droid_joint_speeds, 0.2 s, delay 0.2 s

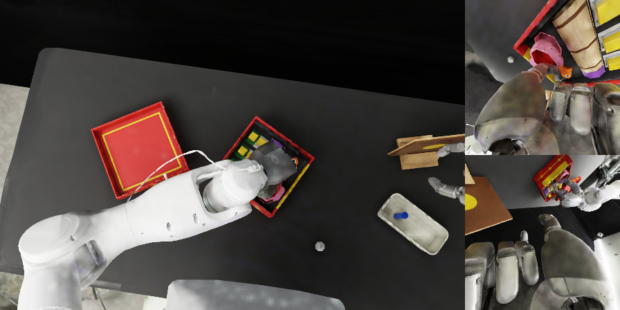R joints 28 -76 56 92 -79 4 15, 455 -331 239, 14 63 -77, -97 23 1, 46, tips -53 -67 198, -50 -122 198, -26 -77 96, -8 -80 90, 10 -87 79. L joints 53 -28 17 92 -126 26 -16, 399 -41 80, -6 -14 -99, 93 -37 0, 0, tips -40 91 186, -40 98 187, -25 79 99, -6 81 93, 14 87 84. Camera 257 46 1030, 19 3 -98, 18 -98 0

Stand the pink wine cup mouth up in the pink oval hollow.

[0.00, 0.00, 0.00, 0.00, 0.00, 0.00, 0.00, 0.50, 0.000, 0.000, 0.000, 0.000, 0.000, 0.000, 0.000, 0.000, 0.000, 0.000, 0.000, 0.000, 0.000, 0.000, 0.000, -0.02, 0.02, -0.03, -0.06, -0.03, -0.06, 0.01, 1.00, 0.000, 0.000, 0.000, 0.000, 0.000, 0.000, 0.000, 0.000, 0.000, 0.000, 0.000, 0.000, 0.000, 0.000, 0.000]
